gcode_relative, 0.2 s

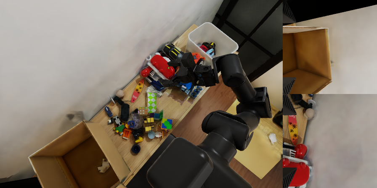R 372 -349 212, 78 21 -59, 24 -97 -3, 108. L 286 315 348, 76 -32 -57, -35 -93 5, 108. Camera 168 32 966, 25 -27 -93, -74 -67 0

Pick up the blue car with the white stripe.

T2 G91 G1 X17.7 Y-35.1 Z11.7 A-2.8 B-0.3 C-5.9 S107.8
